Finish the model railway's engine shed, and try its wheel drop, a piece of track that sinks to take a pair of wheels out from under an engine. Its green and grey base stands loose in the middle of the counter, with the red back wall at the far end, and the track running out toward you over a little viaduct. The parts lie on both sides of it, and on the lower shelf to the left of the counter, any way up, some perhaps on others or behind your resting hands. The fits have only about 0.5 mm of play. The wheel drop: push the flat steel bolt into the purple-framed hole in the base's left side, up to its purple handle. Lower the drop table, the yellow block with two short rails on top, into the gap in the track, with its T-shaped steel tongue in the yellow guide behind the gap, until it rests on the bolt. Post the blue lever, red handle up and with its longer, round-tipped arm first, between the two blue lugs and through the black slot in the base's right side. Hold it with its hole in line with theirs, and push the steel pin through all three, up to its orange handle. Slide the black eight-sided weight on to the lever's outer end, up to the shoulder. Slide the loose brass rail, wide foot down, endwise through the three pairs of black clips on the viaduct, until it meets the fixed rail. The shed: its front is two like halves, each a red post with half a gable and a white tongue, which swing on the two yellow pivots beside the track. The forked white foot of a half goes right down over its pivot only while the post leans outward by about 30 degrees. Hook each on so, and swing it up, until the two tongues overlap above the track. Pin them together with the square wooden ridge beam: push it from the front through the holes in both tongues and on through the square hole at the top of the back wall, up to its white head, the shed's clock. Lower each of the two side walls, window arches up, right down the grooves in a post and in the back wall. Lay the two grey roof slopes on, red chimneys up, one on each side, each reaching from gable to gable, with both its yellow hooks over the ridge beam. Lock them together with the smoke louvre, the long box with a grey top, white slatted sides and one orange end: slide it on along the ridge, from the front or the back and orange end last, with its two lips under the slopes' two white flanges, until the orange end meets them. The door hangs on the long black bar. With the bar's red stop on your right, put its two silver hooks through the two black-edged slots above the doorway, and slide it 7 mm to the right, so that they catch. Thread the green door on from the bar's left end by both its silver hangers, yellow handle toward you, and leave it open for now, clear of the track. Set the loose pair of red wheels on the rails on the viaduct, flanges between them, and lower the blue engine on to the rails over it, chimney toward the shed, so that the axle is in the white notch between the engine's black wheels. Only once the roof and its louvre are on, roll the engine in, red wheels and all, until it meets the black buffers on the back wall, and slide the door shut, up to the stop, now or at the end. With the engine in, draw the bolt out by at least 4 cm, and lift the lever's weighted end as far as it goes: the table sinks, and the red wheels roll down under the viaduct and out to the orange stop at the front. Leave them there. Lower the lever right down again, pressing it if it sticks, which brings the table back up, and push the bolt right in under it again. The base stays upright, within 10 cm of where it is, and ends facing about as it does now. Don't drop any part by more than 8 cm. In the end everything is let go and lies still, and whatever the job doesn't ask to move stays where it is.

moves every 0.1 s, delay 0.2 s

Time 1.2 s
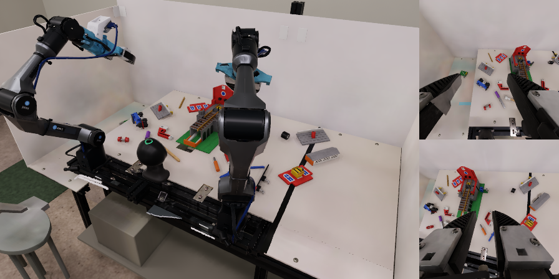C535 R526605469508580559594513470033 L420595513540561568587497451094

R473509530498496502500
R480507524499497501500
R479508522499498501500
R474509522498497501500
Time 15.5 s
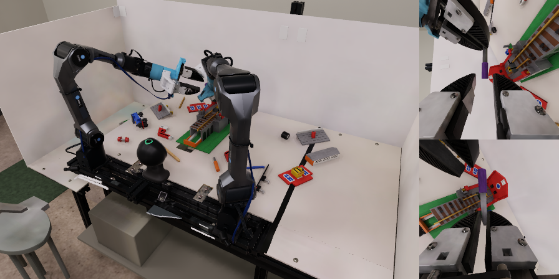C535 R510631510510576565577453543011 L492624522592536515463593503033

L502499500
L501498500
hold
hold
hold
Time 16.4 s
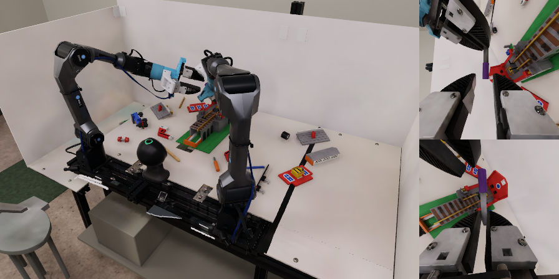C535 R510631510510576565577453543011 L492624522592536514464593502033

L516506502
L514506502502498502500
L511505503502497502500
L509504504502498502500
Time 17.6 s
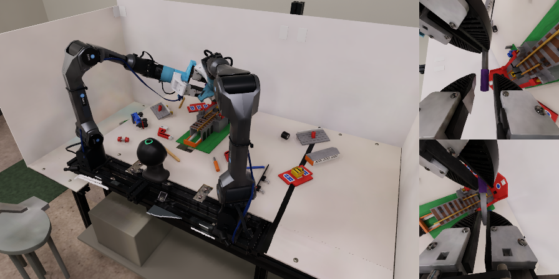C535 R510631510510576565577453543011 L501627523592537515462593501033

hold
hold
hold
hold
hold
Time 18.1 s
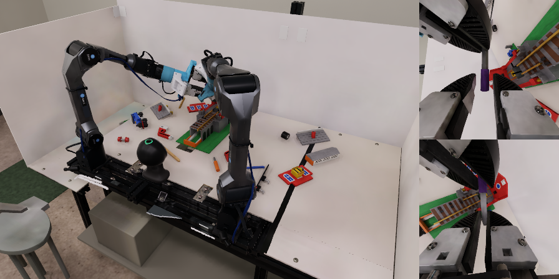C535 R510631510510576565577453543012 L501627524591537516462592502033

hold
L500500500500500500467
L500500500500500500467
L500500500500500500481
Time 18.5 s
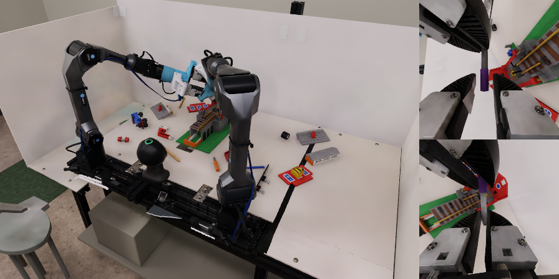C535 R510631510510576565577453543012 L501627524591538516462592502026

L500500500500500500484
L500500500500500500484
L500500500500500500484
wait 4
R500500500500500500514 L492509509496497501490
R500500500500500500513 L483517519492494502490
R500500500500500500510 L476524526489492503490
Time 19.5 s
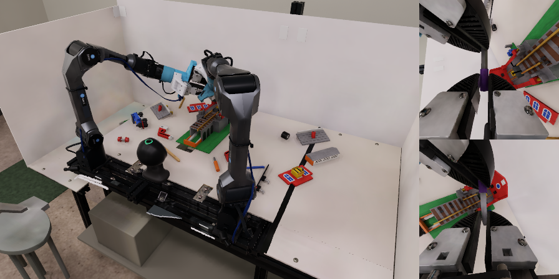C535 R510631510510576565577453543012 L501627524591538516462592502017

L479521519490494503490
R498493493 L480517519490494502490
R497485486 L479513522490493501490
R496480480498500500500 L477512527489492500490
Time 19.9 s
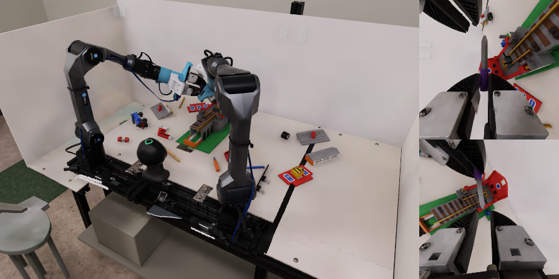C535 R510631510510576565577453543023 L495633533588542522459591491017

R496486483 L482508521492494500490
R499500491494501504540 L482506523492493499490
R501512499492502507540 L481506525492493499490
R503519503489502509532 L479508529490491499490
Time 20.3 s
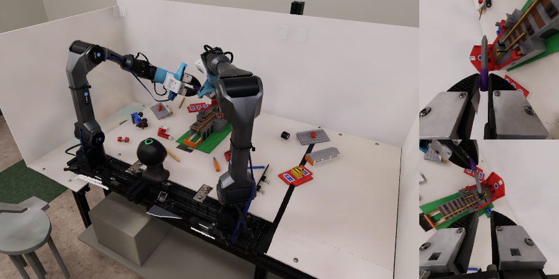C535 R510625506510576565578454543030 L488638542585546526459589478017

R503518503491502507513 L483506522492493499490
R503520505491501508500 L484513518491494500490
R503521508491501510500 L483521517490494501490
R504523511490501512500 L480527519488493501490
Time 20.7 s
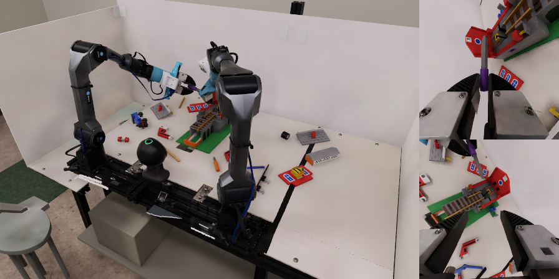C535 R510629507504581558582464544069 L482641551582548531462586466017

R501518507492500509500 L485519513491495501490
R501516508494500509500 L487523506490496501490
R501516510494500511500 L488528501488496501490
R502517513494500513500 L487535500487496501490
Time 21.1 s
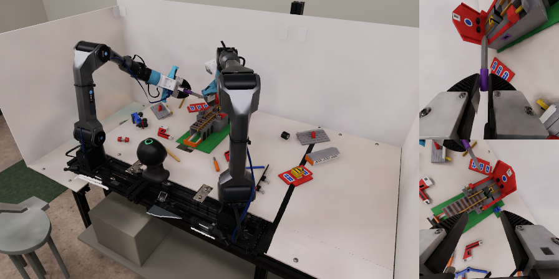C535 R511634510496585552586476545069 L476648556578553532463582455017

R502515509495500510500 L489529498489497501490
R503513511496500512500 L495527492491499501490
R503512513497500513500 L501524488492500500490
R504511514497500513500 L504522486493500500490
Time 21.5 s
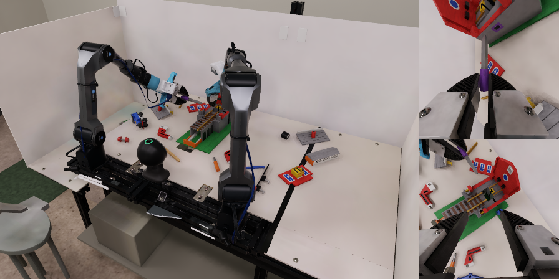C535 R513639514485586549589490545069 L473658558575559530464575445017

R502510510497499510500 L505517488494500500490
R501508508498499509500 L504509491496500500490
R501506508499499508500 L501505494
R502505507499499508500 L499503496
